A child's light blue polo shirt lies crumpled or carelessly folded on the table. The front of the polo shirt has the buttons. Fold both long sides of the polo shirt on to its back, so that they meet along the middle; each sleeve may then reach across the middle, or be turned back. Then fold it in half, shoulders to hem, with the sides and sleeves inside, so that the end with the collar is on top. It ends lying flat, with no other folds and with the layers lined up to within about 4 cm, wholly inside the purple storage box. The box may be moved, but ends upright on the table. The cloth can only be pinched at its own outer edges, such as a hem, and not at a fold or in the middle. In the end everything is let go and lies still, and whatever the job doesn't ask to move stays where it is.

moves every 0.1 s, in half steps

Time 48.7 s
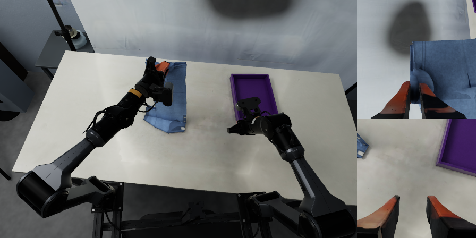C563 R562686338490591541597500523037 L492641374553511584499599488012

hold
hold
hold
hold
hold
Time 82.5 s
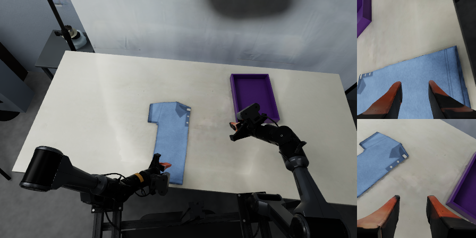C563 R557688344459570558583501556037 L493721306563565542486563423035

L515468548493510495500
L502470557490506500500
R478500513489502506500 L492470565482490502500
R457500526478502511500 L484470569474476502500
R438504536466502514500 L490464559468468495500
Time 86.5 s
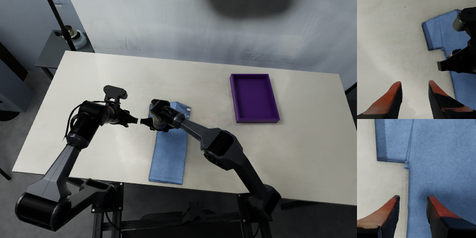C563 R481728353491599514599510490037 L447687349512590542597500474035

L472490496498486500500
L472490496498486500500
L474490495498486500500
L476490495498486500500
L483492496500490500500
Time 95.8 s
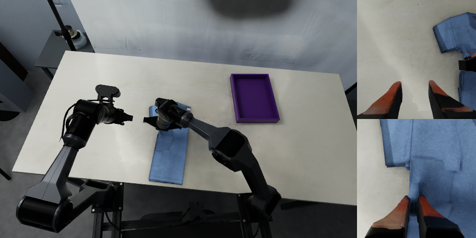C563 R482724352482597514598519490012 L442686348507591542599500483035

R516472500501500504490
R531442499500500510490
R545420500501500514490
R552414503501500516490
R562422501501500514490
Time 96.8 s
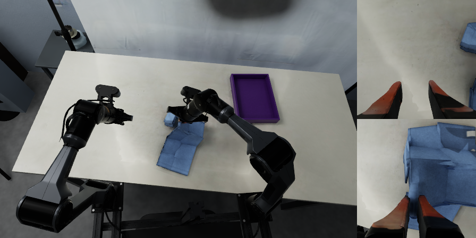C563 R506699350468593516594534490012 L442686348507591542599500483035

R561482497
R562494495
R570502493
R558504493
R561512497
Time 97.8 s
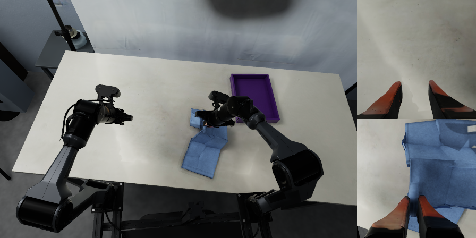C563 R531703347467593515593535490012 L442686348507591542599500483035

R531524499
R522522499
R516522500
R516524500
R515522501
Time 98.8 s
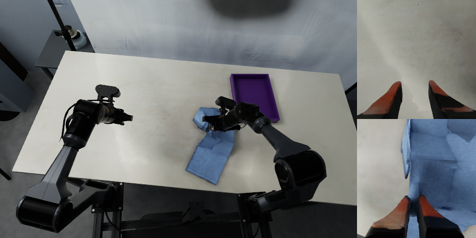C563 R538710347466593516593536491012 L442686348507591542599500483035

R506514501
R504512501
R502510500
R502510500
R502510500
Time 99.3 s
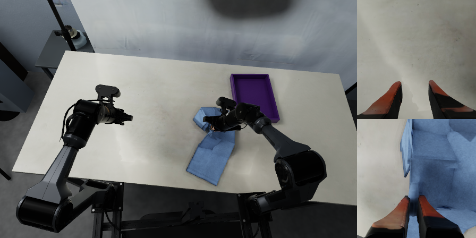C563 R539711347466592517593536491012 L442686348507591542599500483035

R500510500
R500508500
R500506500
hold
hold
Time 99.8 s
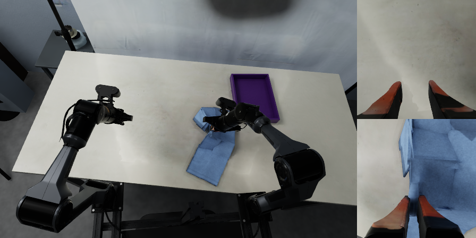C563 R539712347466593516593536491012 L442686348507591542599500483035

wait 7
R494522501499500494490
R490544502497502488490
R484560501499500484490
R480566500500498482490
R477564499500496484490
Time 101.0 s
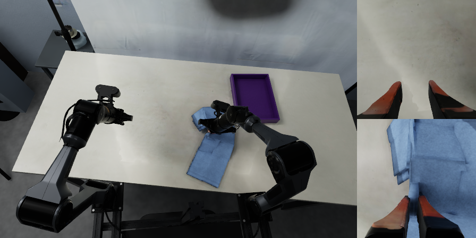C563 R536721348473595515595529488012 L442686348507591542599500483035

R475558499500496484490
R470550503499494488490
R464542506500494490490
R445528518503496493490
R429518524503496495490
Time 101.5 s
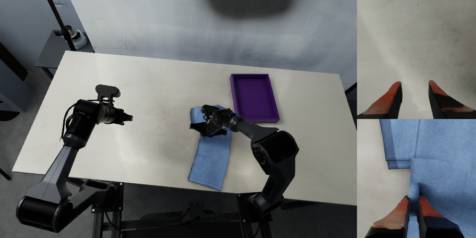C563 R529731349480597512597522490012 L442686348507591542599500483035

R416510529503496497490
R412504527
R439502513
R441502509
R432502509
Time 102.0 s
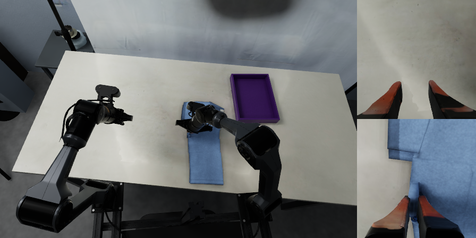C563 R514733354480597514597522490012 L442686348507591542599500483035

R446502508
R438500507
R430500509
R446498508
R441496509502498500490
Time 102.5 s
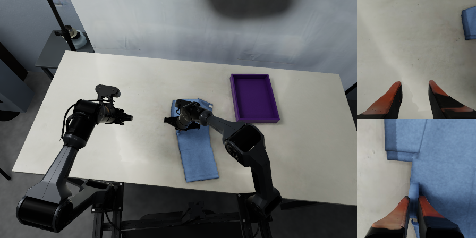C563 R503734357480597513597522490012 L442686348507591542599500483035

R431496513502498502490
R445496510
R444496506
R446496504500496500490
R444496504
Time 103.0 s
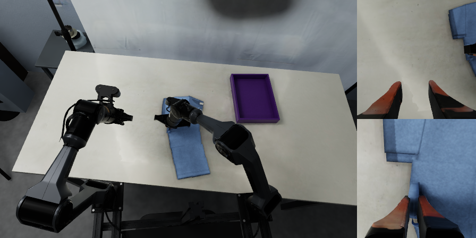C563 R490735360478597514597524490012 L442686348507591542599500483035

R461496498
R467496497
R471498496502498500490
R469498497
R472496496
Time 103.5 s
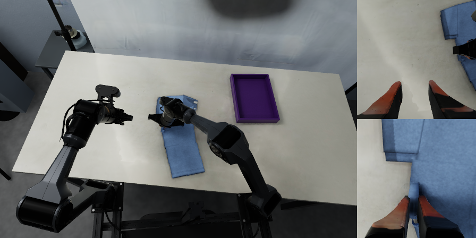C563 R484735361477596514596524490012 L442686348507591542599500483035

R474496495
R478496495
R478496495500496500490
R478496495
R482496494
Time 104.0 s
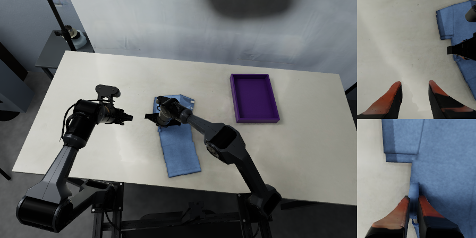C563 R480735362476596514596525490012 L442686348507591542599500483035

R486498493
R490496492
R494496491
R494498489
R494496489
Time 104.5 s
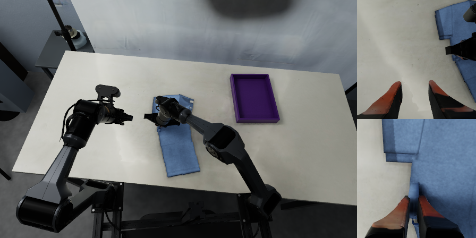C563 R479735362476596514596525491012 L442686348507591542599500483035

R494496491
R497498495
hold
hold
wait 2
R500490502502500500520
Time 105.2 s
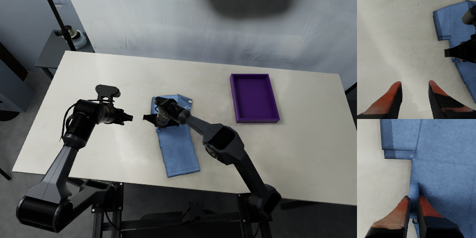C563 R479735361476596514597525492014 L442686348507591542599500483035

R500482502502500500520
R500476500502500500514
R504472501
R503474503
R501480504
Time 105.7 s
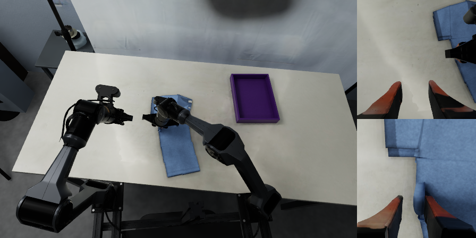C563 R478733360477596513597524492030 L442686348507591542599500483035

R501486504
R501490504
R501490504
R501490504
R501490504
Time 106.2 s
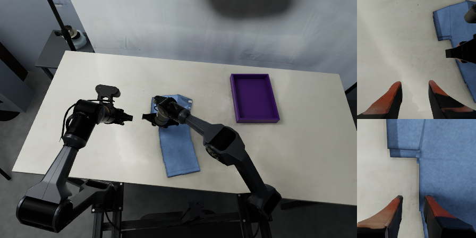C563 R478732360477596514597524492030 L442686348507591542599500483035

R501494504
hold
hold
hold
hold
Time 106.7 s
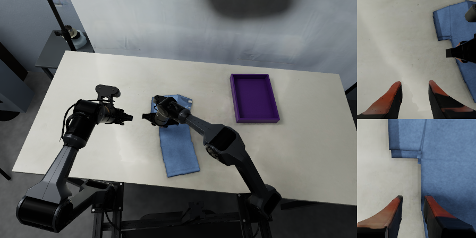C563 R478731360477596514597525492030 L442686348507591542599500483035

hold
hold
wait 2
R506500501502496489495
R513500503506490480495
R515508503507490476500
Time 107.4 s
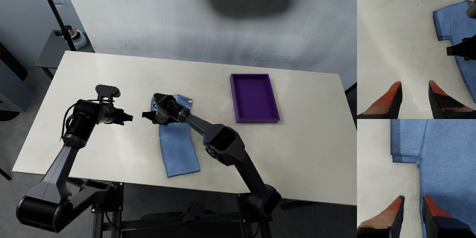C563 R480729362481597517598520495026 L442686348507591542599500483035

R514524497507490476500
R511532494505492478500
R505528493501494485500
R501520494500498492500
R499514494
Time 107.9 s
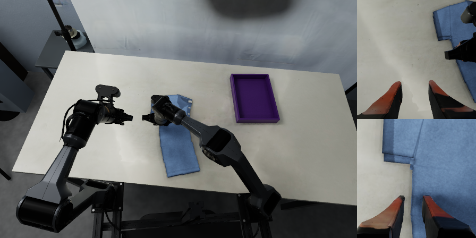C563 R481731362490598519599510500026 L442686348507591542599500483035

R501514494
R498514492
R498514492
R499512494
R501510496
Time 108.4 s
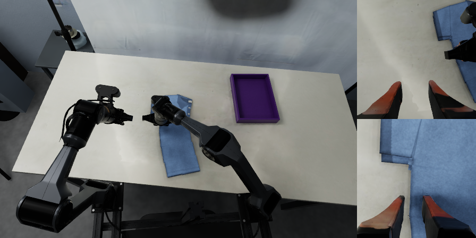C563 R482732362491598519600509500026 L442686348507591542599500483035

R499506496
hold
hold
hold
hold
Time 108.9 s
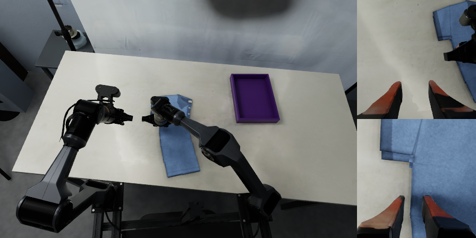C563 R481732361491598519600509500026 L442686348507591542599500483035

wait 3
R500508502
R500514502
R498518502
R498514502
R498512502
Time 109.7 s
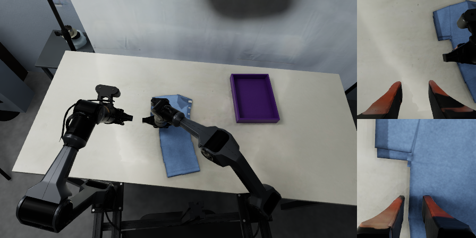C563 R482735361492598518600508500026 L442686348507591542599500483035

R498512502
R498516502
R498516502
R500514500
R502514500
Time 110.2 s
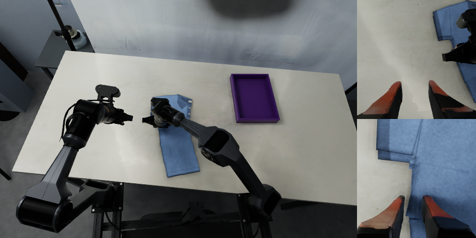C563 R481735362491598519600509500026 L442686348507591542599500483035

R502514498
R502514498
R502514498
R502514498
R502512498
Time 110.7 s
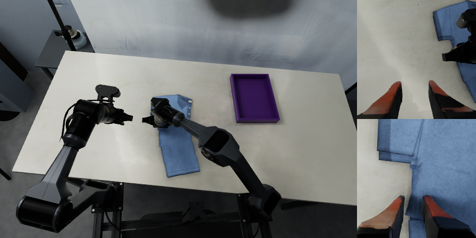C563 R481736362490598520600510500026 L442686348507591542599500483035

R502512498
R503512497
R503512497
R502512498
R503510497
R503510497
R503512497
R503512497
R503510497
R503500497
R503488497
R503490497
R503492497
R503490497
R503492497
R502492498
R500492500
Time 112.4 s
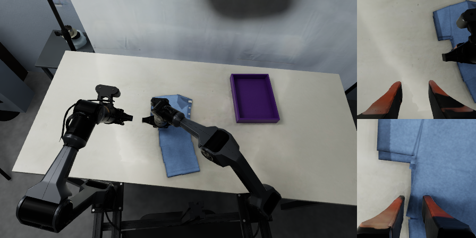C563 R481735362491598520600509500025 L442686348507591542599500483035

R500492500
R498492500
R498494502
R498494502
R498494502
R498494502
R498494502
R498494502
R498496502
R498496502
R498496502
R498496500
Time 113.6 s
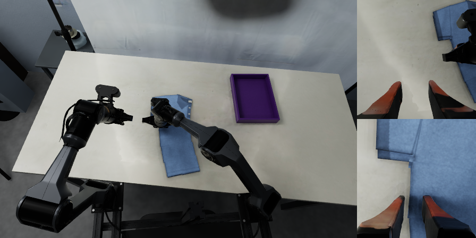C563 R481735361491598519600509500025 L442686348507591542599500483035

hold
hold
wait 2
R500498502500498500475
R500498502500498500475
R500498502500500502490
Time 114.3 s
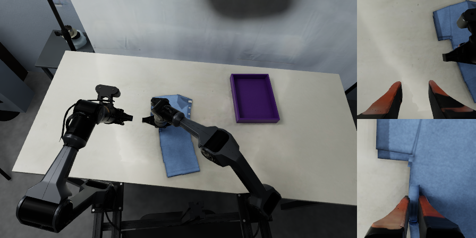C563 R481735361491598519600509500012 L442686348507591542599500483035

R500500500500500502490
R500500500500500500490
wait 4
R509482502500498508490 L525516501501514496465
R517464502500498516490 L548532502500528490465
R524450505500500520490 L568542503502540483479
R526444507500500520490 L579544507505544478500
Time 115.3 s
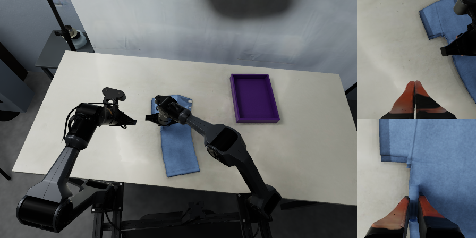C563 R484729361484597518599516500012 L448690347518590540595495469000

R530446506501500516490 L578546512509544477500
R533450503501500512490 L575548514512542479500
R537456502502500510490 L568550520520538479500
R541460501500500510490 L558552524527534482500
R542468503500500510490 L521560532525520494500
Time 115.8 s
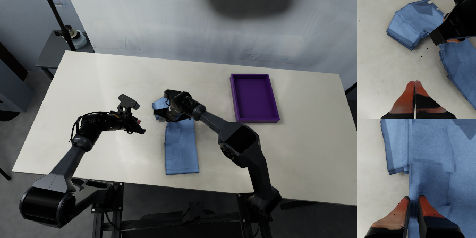C563 R491720362477596518597523500012 L461700349539583540582488444000

R542476503500500508490 L488566537524506507500
R535482503502500508490 L471560537519496512500
R537484502502498508490 L455558537517492521500
R543484501502500508490 L445556537514490526500
R533486501501500506490 L455542528509490521500
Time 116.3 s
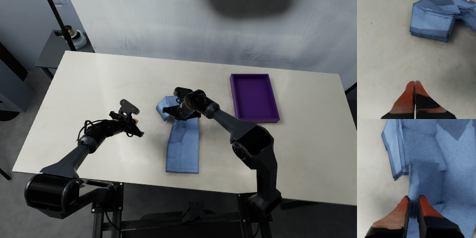C563 R500716362472595517596528500012 L456712355533580551581504442000

R517492502 L456538534511492524500
R502496502 L454538543516494527500
L473532555521500522500
L498522558524508515500
L535514550523518501500
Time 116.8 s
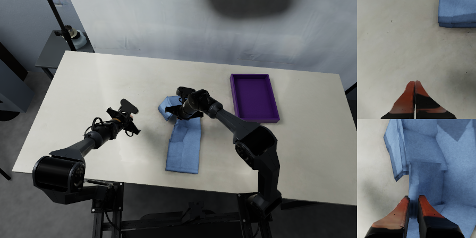C563 R503715362471594517596529500012 L449719365518577561579525445000

L560512540519524494500
L584516520511532483500
L599518503503536477500
L599520484497534476500
L594520473492532475500
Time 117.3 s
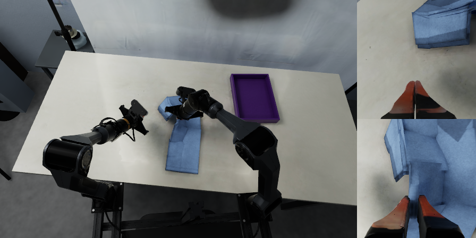C563 R502715362471594518595530500012 L463723367537571560569522431000

L583520466489528478500
L570520462486524481500
L558518465486522483500
L540514475489514488500
L532510479490512490500
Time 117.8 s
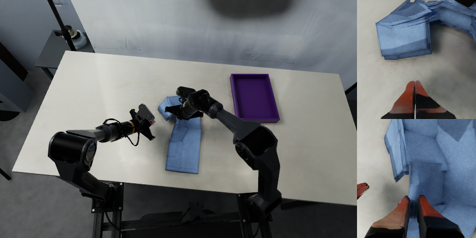C563 R502715362471594518595530500012 L474726361553570548560510420000

L526510480490510492500
L526510480490510492500
L525508482492508493500
L523506485494506493500
L521506485494506493500
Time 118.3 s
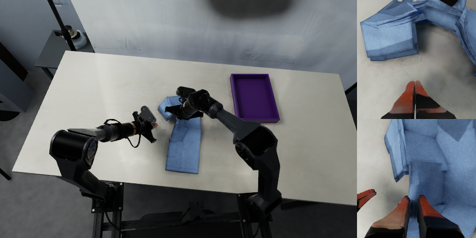C563 R502715362471594518595530500012 L477727358556571543556505417000

L521506485492508493500
L520508481490508494500
L517506486493504495500
L513504495
L510502498
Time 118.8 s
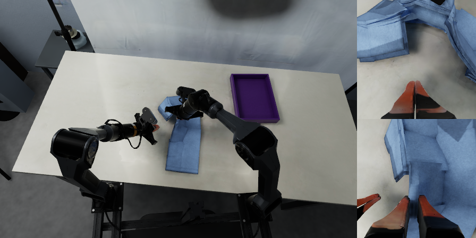C563 R502715362471594518595530500012 L479728356559571538553501415000

L508502498
L508500500
L508502500
L508500500
L506498501
L502498502
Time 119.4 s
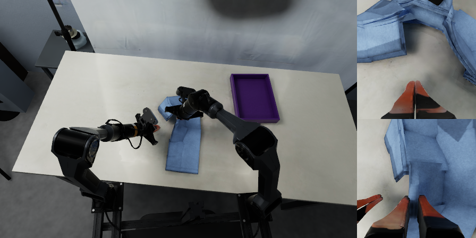C563 R502715362471594518595530500012 L480728355560571537553500415000

hold
hold
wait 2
R500500500500500500509
hold
hold
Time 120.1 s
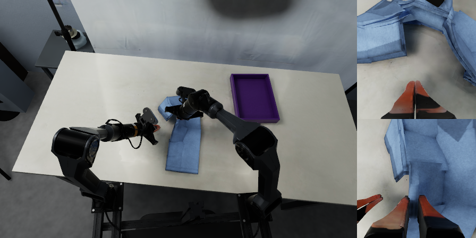C563 R502715362471594518595530500012 L480728355560570537553500415000

hold
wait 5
R485514499500500500490 L481498498500498500500
R469528501 L463496498502494500500
R455542500500500500490 L447494491502492500500
R448552497500500500490 L441492484502494500500
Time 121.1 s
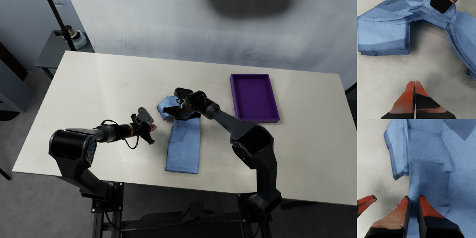C563 R499719362470594518595530500012 L474728356559570540557499418000

R446552497500500500490 L444490479502496500500
R447550499 L446492477502496500500
R447548501502502498490 L447492473502494500500
R447548501 L448494468502492500500
R451544499502504498490 L466496475
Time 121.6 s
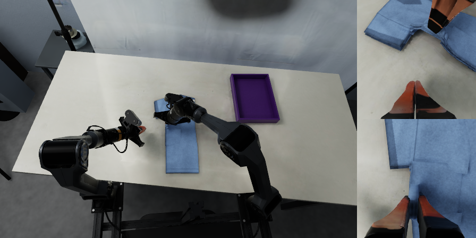C563 R489728362471594518595530498012 L463726352557569545563498422000

R455538500 L484498483
R461530500 L496498491
R473520500 L500498492
R475516499 L500498492
R477514499 L500500492
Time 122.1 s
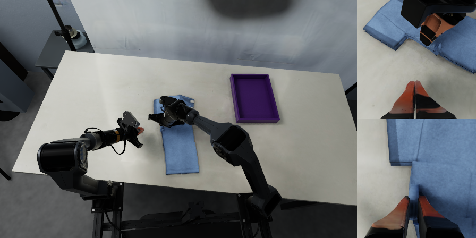C563 R483732362471594519595530497012 L462726351557568545563499422000

R475514499 L499500496
R477514499500502498490
R479516496
R481516496
R484516493
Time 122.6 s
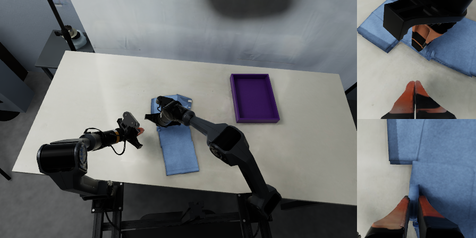C563 R479733362470593520595531495012 L462726351557569545562499422000

R490514492
R494512493
R497510495
R497510495
R499510494
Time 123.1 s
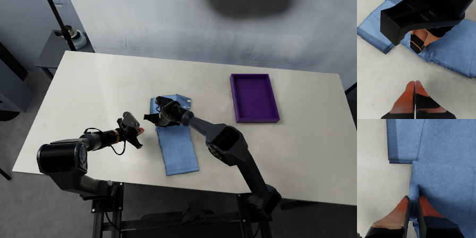C563 R478734362470593520595531495012 L462726351557569545562499422000

R499510494
R499508494
R499504496
hold
hold
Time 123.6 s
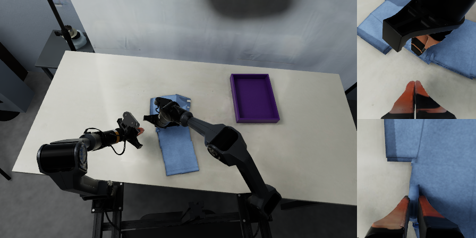C563 R478735362472594519595530496012 L462726351557569545562499422000

hold
R502496500500500500518
R504492499500500500518
R506490499500500500513
R508488498
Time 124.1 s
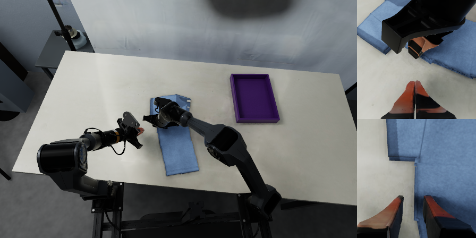C563 R478734361472594519595530496028 L462726351557569545562499422000

R510484498
R512482497
R510484500
R508488500
R509492502
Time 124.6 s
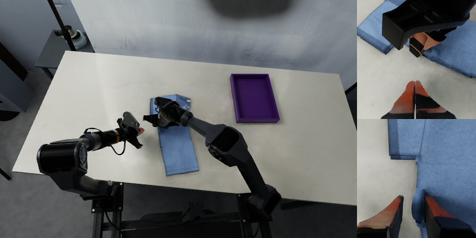C563 R478733361472594519595529496028 L462726351557569545562499422000

R509492502
R509492502
R509492502
R507494503
R507496503
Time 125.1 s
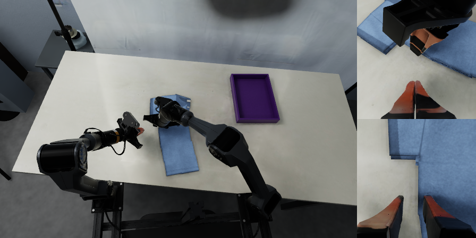C563 R478732361472594519595530496028 L462726351557569545562499422000

R505498503
hold
hold
hold
hold
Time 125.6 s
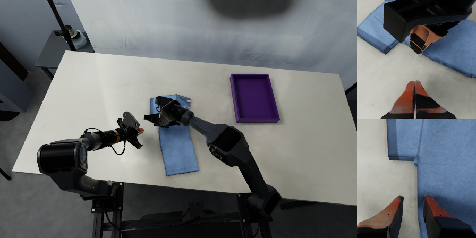C563 R479732361472594519596529496028 L462726351557569545562499422000

hold
hold
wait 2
R500504498501494487500
R502506498500488473500
R504512499503488467500
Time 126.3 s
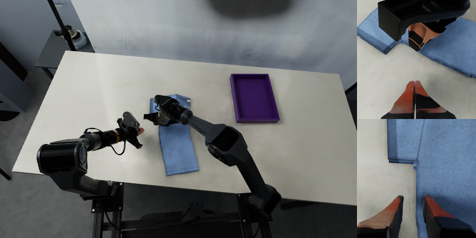C563 R480731362478596519597523500028 L462726351557569545562499422000

R505520497503490465500
R503520495501494475500
R501516496501498485500
R499510496
R498508498
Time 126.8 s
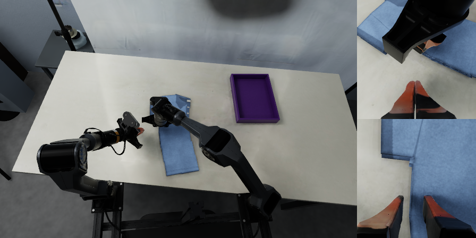C563 R481733361489598519599510504028 L462726351557569545562499422000

R496508499
R496508499
R495508497
R498506498
hold
